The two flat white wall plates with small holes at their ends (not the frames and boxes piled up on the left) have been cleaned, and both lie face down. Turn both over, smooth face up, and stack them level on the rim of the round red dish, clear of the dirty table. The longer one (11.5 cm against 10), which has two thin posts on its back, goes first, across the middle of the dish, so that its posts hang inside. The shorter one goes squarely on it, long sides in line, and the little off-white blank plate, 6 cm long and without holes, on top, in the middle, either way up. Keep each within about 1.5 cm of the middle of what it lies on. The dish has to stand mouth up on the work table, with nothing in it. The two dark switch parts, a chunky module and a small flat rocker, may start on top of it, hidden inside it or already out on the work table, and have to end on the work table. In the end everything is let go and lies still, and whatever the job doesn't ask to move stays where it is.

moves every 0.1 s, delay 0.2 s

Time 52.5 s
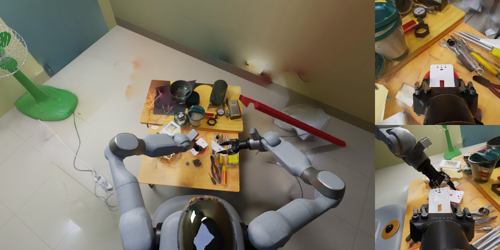C561 R546804381415552507528534590060e640724299 L522830397537586535566502425067e431707341

hold
hold
hold
hold
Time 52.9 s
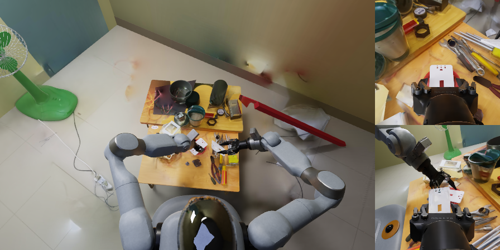C561 R546804381415552507528534590060e640724299 L522830397537586535566502425079e429707340

L499489498499500496500
L498478497499499493500
L498469501499498487500
L502468499498498482500
L495469497498497481500e457509476
L494468494498497481500e457512473
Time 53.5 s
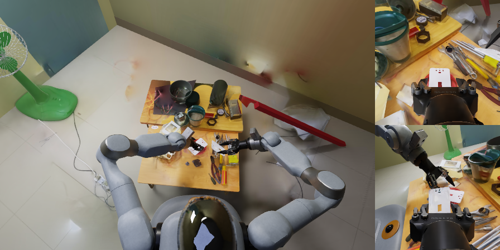C561 R546804381415552507528534590060e640724299 L522820397551579534567488427079e420706335

R494497499498501504490 L492472490498497480500
R489494497497503508490 L490475489498497480500
R482493495495505512490 L487481488497497481500
R478492493493506515490 L488483488497497481500
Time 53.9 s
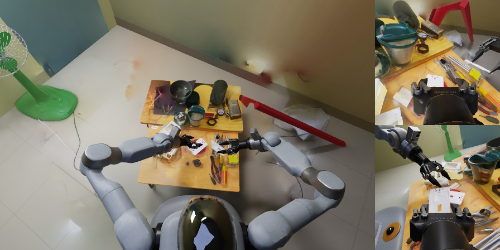C561 R543802381412547508528537589060e640725299 L518807394570563534563468430079e405710325

R476492491492506516490 L487484487497497481500
R475492491492506516490 L484484487497497481500e476521471
R475492491492506515490 L483483486498497481500e478522471
R475492491492507515490 L482483486498497481500
